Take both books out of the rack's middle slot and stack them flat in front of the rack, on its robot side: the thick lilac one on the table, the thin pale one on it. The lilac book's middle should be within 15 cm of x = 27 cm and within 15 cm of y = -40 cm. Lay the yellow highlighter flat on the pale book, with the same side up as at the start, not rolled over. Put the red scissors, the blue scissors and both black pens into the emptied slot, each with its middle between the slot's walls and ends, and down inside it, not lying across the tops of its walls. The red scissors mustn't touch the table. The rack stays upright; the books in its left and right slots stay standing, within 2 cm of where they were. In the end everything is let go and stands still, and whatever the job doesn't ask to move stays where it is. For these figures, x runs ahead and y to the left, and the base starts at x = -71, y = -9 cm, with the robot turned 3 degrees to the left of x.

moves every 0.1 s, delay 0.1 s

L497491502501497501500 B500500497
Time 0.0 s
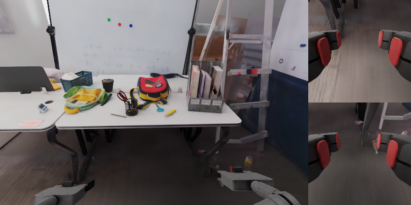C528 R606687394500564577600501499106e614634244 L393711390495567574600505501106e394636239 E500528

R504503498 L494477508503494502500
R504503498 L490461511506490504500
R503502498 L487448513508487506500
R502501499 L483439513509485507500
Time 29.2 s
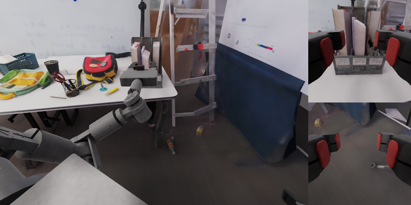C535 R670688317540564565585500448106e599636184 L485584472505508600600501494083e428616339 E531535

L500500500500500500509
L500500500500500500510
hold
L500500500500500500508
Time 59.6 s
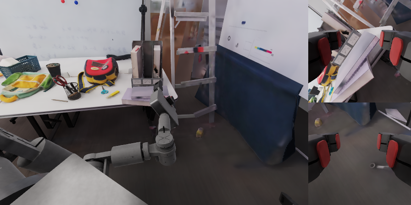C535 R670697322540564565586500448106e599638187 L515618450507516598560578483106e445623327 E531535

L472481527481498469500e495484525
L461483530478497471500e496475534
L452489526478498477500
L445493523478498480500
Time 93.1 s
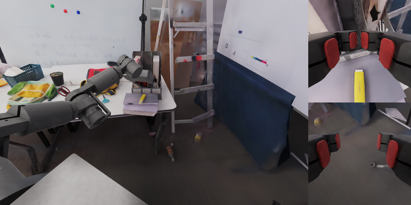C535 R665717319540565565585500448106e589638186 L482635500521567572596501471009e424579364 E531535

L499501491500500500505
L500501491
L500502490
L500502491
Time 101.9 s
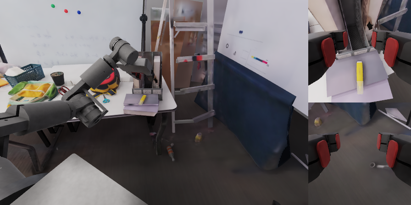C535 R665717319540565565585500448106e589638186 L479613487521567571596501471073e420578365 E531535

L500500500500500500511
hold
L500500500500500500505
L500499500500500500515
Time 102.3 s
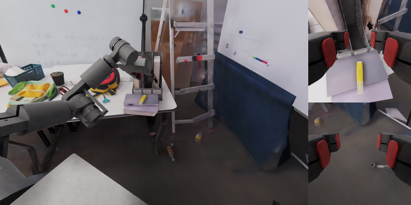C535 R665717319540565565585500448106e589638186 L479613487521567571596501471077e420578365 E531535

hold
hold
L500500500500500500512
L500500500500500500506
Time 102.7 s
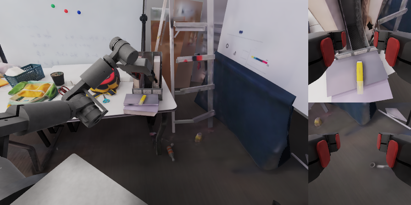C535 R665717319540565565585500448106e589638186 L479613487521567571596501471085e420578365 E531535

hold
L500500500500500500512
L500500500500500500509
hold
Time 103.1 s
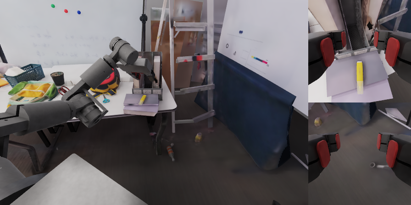C535 R665717319540565565585500448106e589638186 L479613487521567571596501471078e420578365 E531535

L500500500500500500510
L500500500500500500510
hold
L500499500500500500508
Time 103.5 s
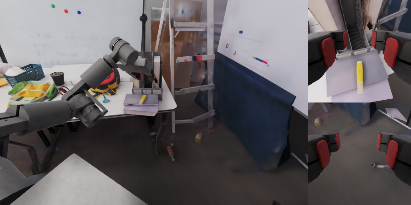C535 R665717319540565565585500448106e589638186 L479613487521567571596501471074e420578365 E531535

L500500500500500500511
hold
L500500500500500500505
L500499500500500500516
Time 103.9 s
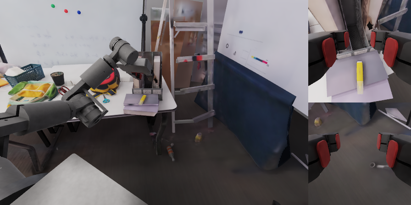C535 R665717319540565565585500448106e589638186 L479613487521567571596501471076e420578365 E531535

hold
hold
L500500500500500500510
hold
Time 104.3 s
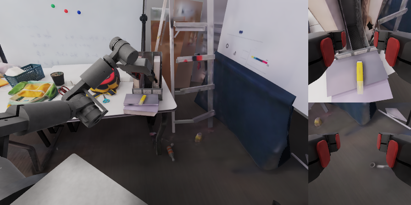C535 R665717319540565565585500448106e589638186 L479614487521567571596501471085e420578365 E531535

hold
L500500500500500500512
L500500500500500500507
hold
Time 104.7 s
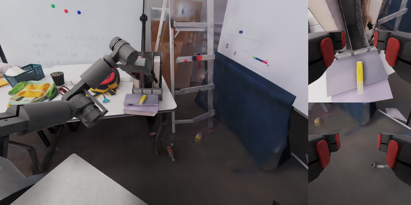C535 R665717319540565565585500448106e589638186 L479614487521567571596501471078e420578365 E531535

L500500500500500500511
L500500500500500500511
hold
L500499500500500500507
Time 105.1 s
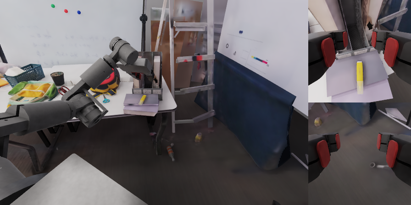C535 R665717319540565565585500448106e589638186 L479614487521567571596501471074e420578365 E531535

L500499500500500500511
hold
L500500500500500500505
L500500500500500500514
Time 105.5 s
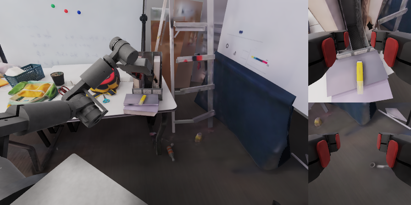C535 R665717319540565565585500448106e589638186 L479614487521567571596501471078e420578365 E531535

hold
L500500500500500500505
L500500500500500500512
hold
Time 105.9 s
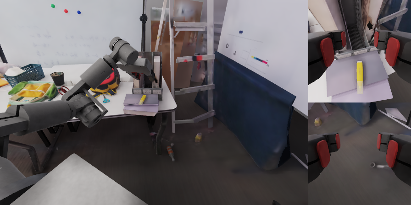C535 R665717319540565565585500448106e589638186 L479614487521567571596501471085e420578365 E531535

hold
L500500500500500500511
L500500500500500500506
hold
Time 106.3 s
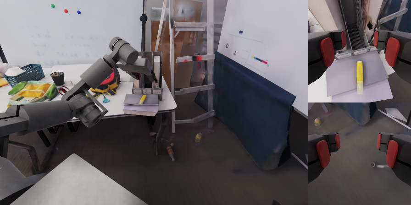C535 R665717319540565565585500448106e589638186 L479614487521567571596501471077e420578365 E531535

L500499500500500500512
L500499500500500500508
hold
L500500500500500500507
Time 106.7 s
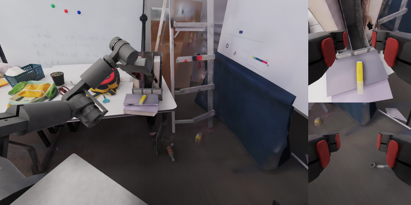C535 R665717319540565565585500448106e589638186 L479614487521567571596501471072e420578365 E531535

L500500500500500500512
hold
L500500500500500500505
L500500500500500500515
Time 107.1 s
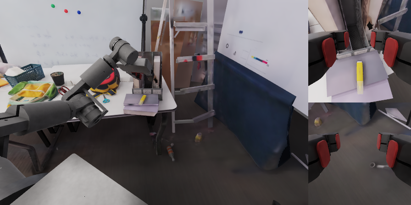C535 R665717319540565565585500448106e589638186 L479614487521567571596501471077e420578365 E531535

hold
hold
L500500500500500500509
L492502495497499499506
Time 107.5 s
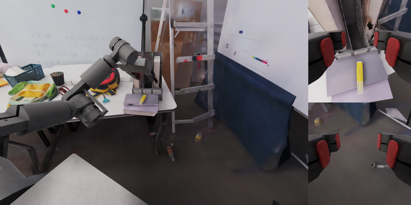C535 R665717319540565565585500448106e589638186 L479614487521567571596501471085e420578365 E531535

L484503491495497499500
L472506483491495499512
L462509476488494498509
L453511470485492497500
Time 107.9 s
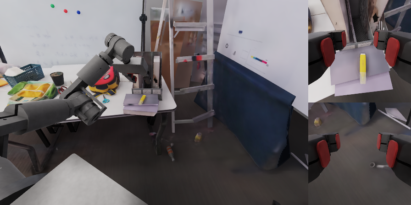C535 R665717319540565565585500448106e589638186 L471617481519574565597497476077e418576365 E531535

L446512466483490498511
L446510464484490498509
L446511464484490498500
L446510464484489499508
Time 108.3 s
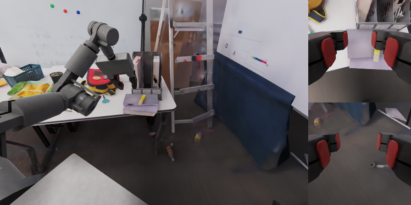C535 R665717319540565565585500448106e589638186 L448621467513587548599490492074e412570367 E531535

L446510463485489500511
L446508463486489500500
L447508463486489500505
L446508462486489500514
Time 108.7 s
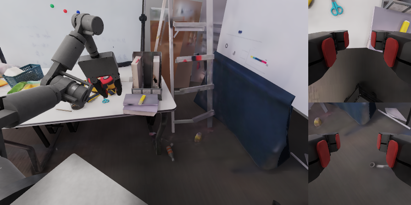C535 R665717319540565565585500448106e589638186 L424625451507595529599490511078e404563367 E531535

L447507463487489500500
L446507462488488501500
L446507462488488502516
L452506466489489502517
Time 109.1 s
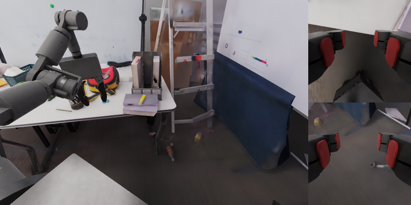C535 R665717319540565565585500448106e589637186 L402629435502599512595494530085e395558366 E531535

L457505470490491502520
L469502478493493501513
L480502485496495501518
R500502500 L490501493498498500500
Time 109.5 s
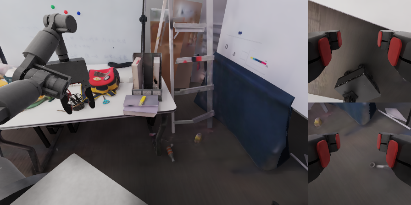C535 R669720321540565565585500448106e594638188 L390633425499600500591501542106e391556365 E531535

L498500499
hold
hold
L500499500500500500505
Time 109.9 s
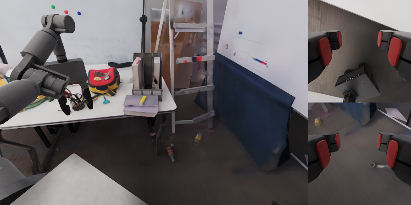C535 R669720321540565565585500448106e594638188 L389633423499600499590501543106e390556365 E531535

L500499500499500500505
B505502499
B510503499
B514504499
B518504500
B519504500
B520504499
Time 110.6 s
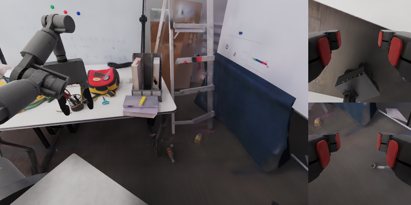C535 R673719321540565565585500448106e597637187 L391632422499600499590501543106e393555364 E531535

B520505499
B520505499
B520505500
B520504500
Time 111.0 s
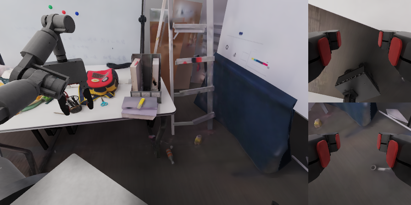C535 R669719321540565565585500448106e593638187 L388633423499600499590501543106e390555365 E531535

B520504499
B520504500
B519504500
B519505499
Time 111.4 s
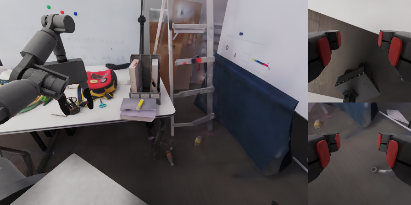C535 R669718322540565565585500447106e593637189 L389632425499600499590501543106e390554367 E531535

B519505499
B520505500
B520505500
B520504499
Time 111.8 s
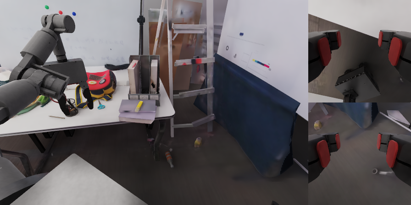C535 R672720321540565565585500448106e596638188 L390633423499600499590501543106e392555365 E531535

B520504499
B520504500
B520504500
B520505499
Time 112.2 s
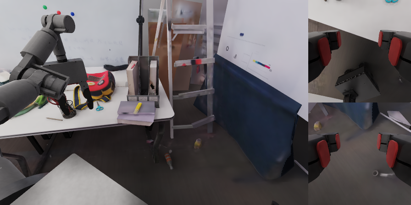C535 R670720322540565565585500448106e595638188 L389633423499600499590501543106e391556365 E531535

B520505499
B520505500
B520504500
B520504500
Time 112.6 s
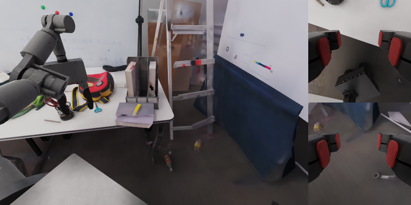C535 R668720320540565565585500448106e592638187 L388633422499600499590501543106e389556364 E531535

B519504500
B519504499
B519505499
B520505500
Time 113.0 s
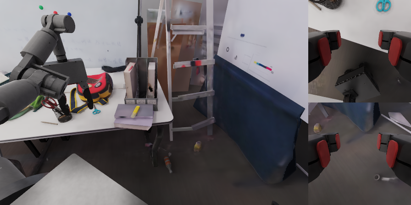C535 R667718320541565565585500447106e590636188 L387631425499600499591501542106e388554367 E531535

B520505500
B520504499
B520504499
B520504500
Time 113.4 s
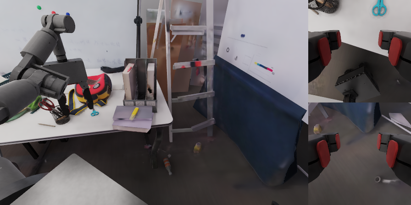C536 R670721315541565564584500446106e591639184 L391634423499600499591501541106e391556365 E531535

B520504500
B520505499
B520505499
B520505500
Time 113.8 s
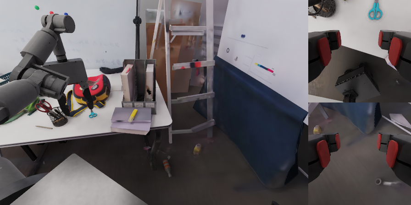C535 R670720320540565565585500448106e595638187 L389633422499600499590501543106e391556364 E531535

B520504500
B520504500
B519504500
B519504499
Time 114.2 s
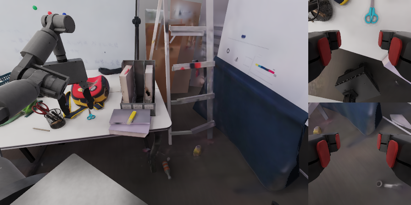C535 R672718320540565565585500448106e596637187 L391632423499600499590501543106e392554365 E531535

B519505499
B520505500
B520505500
B520504500
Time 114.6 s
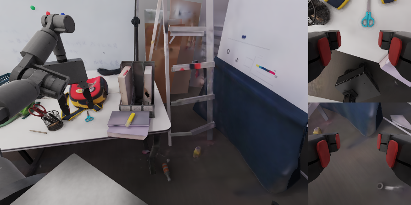C535 R669719320541565564585500447106e591637188 L389632426499600499591501542106e390555368 E531535

B520504499
B520504499
B520505500
B520505500
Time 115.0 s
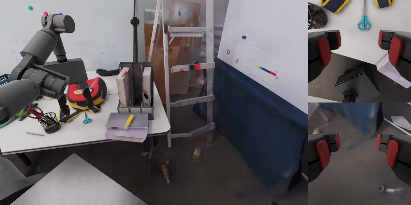C535 R668720318540565565585500447106e592638186 L388633422499600499591501543106e389556364 E531535

B520505499
B515503499
B510502500
B505501500
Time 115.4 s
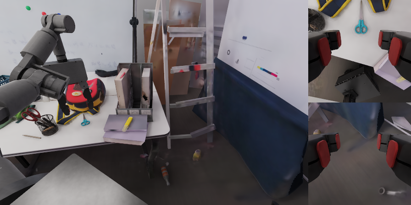C535 R669716320540565565585500448106e594635187 L388629422499600499590501543106e390552364 E531535

hold
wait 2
L500507500
L500515500499499500500
L500526502500498501500
